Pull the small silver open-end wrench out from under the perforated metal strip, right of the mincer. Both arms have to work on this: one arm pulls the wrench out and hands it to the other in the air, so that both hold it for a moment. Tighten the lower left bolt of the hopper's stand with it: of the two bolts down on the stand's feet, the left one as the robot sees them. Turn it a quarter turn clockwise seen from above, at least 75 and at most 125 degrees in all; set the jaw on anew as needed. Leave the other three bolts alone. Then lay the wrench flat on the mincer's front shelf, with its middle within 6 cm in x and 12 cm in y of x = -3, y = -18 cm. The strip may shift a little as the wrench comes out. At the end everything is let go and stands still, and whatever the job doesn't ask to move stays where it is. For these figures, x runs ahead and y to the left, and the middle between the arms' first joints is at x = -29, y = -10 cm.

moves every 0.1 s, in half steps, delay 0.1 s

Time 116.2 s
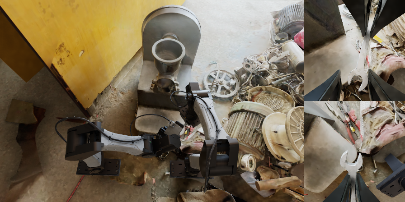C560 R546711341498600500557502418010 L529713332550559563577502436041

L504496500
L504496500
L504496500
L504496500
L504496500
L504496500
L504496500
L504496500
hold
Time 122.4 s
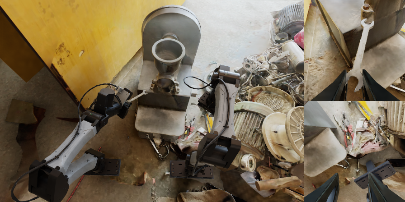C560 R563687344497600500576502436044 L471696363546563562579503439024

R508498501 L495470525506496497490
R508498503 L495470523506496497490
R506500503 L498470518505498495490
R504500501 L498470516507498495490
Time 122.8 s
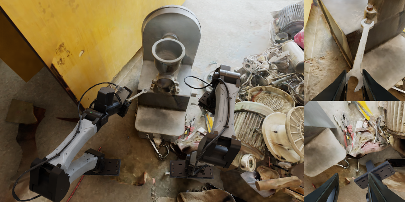C560 R563687344497600500576502436044 L470696364545564563580503440024

R504500501 L498470514507498495490
R504500501 L500472514506500497490
R504500501 L499474512506500497490
R504500501 L499474512506500497490
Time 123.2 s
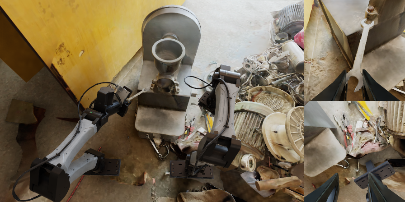C560 R563687344497600500576502436044 L470695365545563563580503440024

R504500501 L498472512506500497490
L498474512506500497490
L499474512505500495490
L499474512505500495490
L499474510505500495490
L501474510505500495490
L501474510505500495490
L501474510505500495490
L508480515505498495490
L514486518505498493490
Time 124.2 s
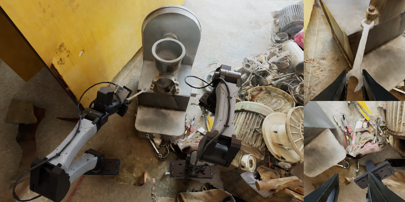C560 R564687345497600500576502435044 L470695366545562564580504441024

L516494518503498494490
L514502514500496496490
L515504510500498496490
L515504508
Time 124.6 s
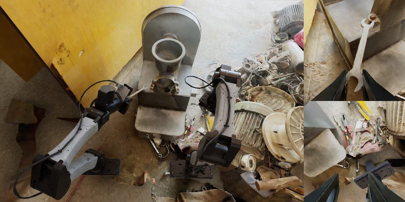C560 R564687345497600500576502435044 L472694368546560566581503441024

L511502507
L511504505500500498490
L511502507
L510502503
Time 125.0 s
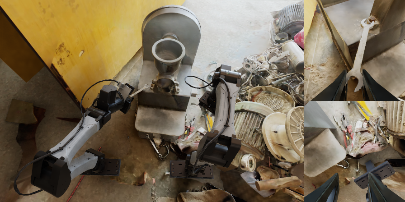C560 R564687345497600500576502435044 L474694370547558567581503441024

L506506499
L504504500
L502504500
L502504500
L502504500
L502504500
L502504500
hold
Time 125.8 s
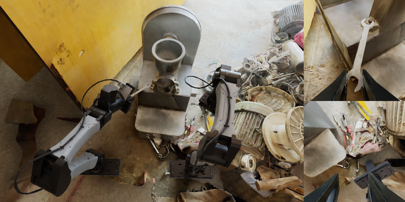C560 R564687345497600500576502435044 L474694370547558567581503441024

hold
hold
hold
hold
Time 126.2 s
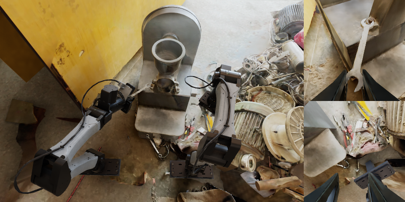C560 R564687345497600500576502435044 L474695370547559566581503441024

L504496500500502500490
L508494499502504500490
L508502501500504500490
L508512503496502502490
L506512501
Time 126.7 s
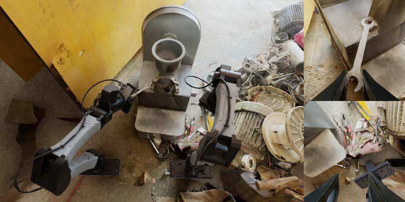C560 R564687345497600500576502435044 L475696370547559566580502440024

L506504499
L508500499500504500490
L510500499
L514502502500506500490
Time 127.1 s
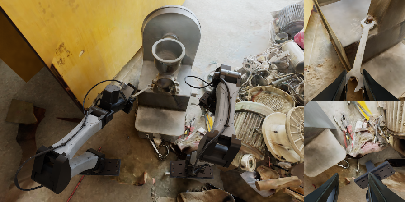C560 R564687345497600500576502435044 L476696370547559565580502440024

L519502506502506500490
L519502504502508500490
L517502504502506500490
L517502504502506500490
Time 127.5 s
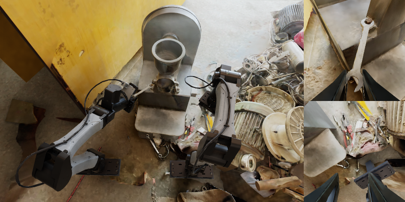C560 R564687345497600500576502435044 L478696372548558566580503440024

L519502506502506500490
L508502503
L502502502500502500490
hold
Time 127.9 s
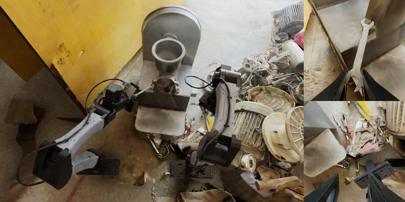C560 R564687345497600500576502435044 L479697372548558566579503439024

L502502502
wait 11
L516486500502518498490
L532468500505536495490
L524464515507552493490
L513464527511564493490
L511464537515572490490
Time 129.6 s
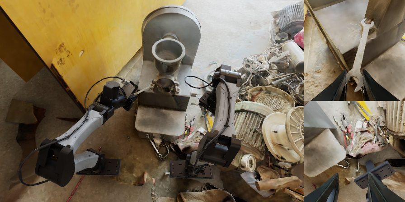C560 R564687345497600500576502435044 L478696374554559560573502432024

L509462543519572492490
L510462547521572493490
L508462551525572493490
L509464553528570495490
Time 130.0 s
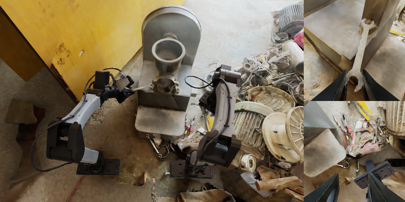C560 R564687345497600500576502435044 L475697383573558537545499411024

L509464555530568496490
L511466555530568496490
L511470557528566497490
L510474549524556495490
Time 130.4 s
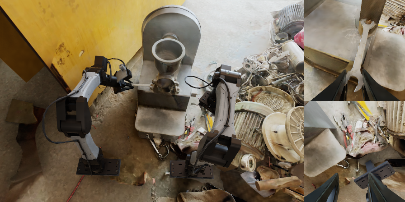C560 R564687345497600500576502435044 L475697391580559511515498401024

L509476539517544494490
L503476526513526492490
L497474521511510493490
L483460512509498493490
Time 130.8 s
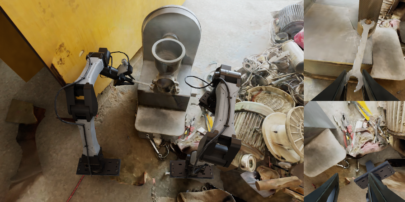C560 R564687345497600500576502435044 L476696395580559498498500400024

L475446509507492493490
L462456503500476496490
L449466494492462499490
L442466475488448499490
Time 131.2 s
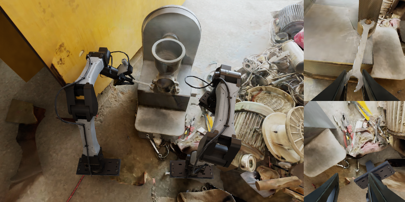C560 R564687345497600500576502435044 L475696394580559501502499400024

L437464465486438502490
L456466451486434502490
L480474436486436500490
L488486433484438498490
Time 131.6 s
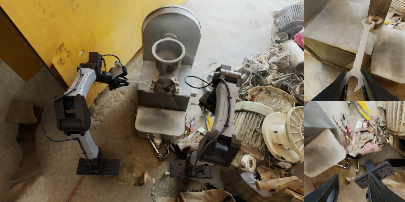C560 R564687345497600500576502435044 L467693390574561528532504405024

L486496435484436498490
L488500439486438498490
L485502441488438498490
L483498448492436499490
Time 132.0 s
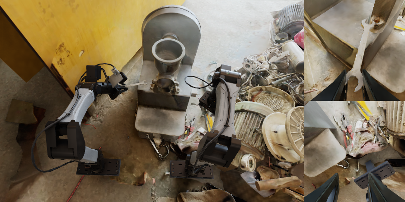C560 R564687345497600500576502435044 L466692382565561545555504416024

L486496449496436499490
L490494453498434498490
L490494455500432498490
L499504458498430498490
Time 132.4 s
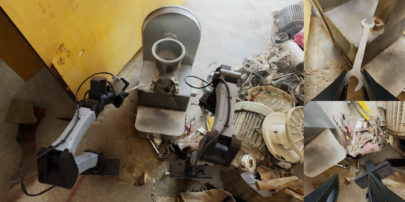C560 R564687345497600500576502435044 L469691372549560563577505436024

L502512464496432499490
L491514479498442498490
L487512494500458498490
L490506501502474498490
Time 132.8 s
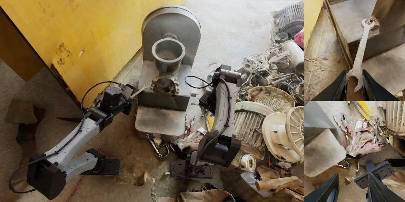C560 R564687345497600500576502435044 L473693366534561571589504454024

L502504500503488496490
L508508497
L507516495498498500490
L503516496
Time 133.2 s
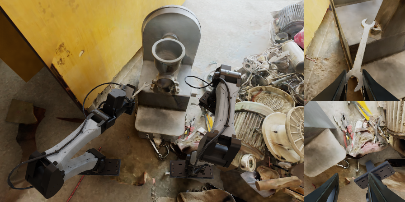C560 R564687345497600500576502435044 L476692367534559574590502457024

L503514494498500502490
L507514493498502500490
L509514493
L505514493496502500490
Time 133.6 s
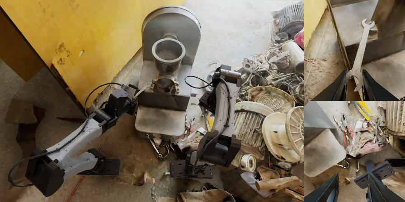C560 R564687345497600500576502435044 L478692367535558573589502455024

L501512492
L497510494
L497510494
L497508494
L497508494
L497508494
L495508495
L497508494
L497508494
L495508495
L495508495
L495508495
L495508495
L493514493497500504490
L491520491493500507490
L493520491493500507490
